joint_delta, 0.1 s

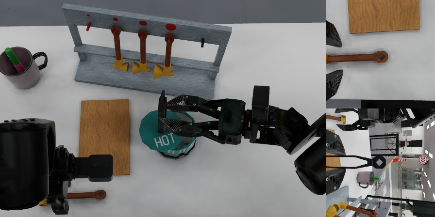R joints -25 -51 47 -98 -43 -4 41, 439 -30 188, 22 96 -19, 97 -23 -1, 25. L joints -74 50 -103 -125 33 75 -31, 300 204 15, -8 2 -100, -100 -4 8, 44. Camera 147 2 865, 41 -4 -91, -2 -100 3

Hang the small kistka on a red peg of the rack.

R498490489538490471543487 L502500500500499500502456
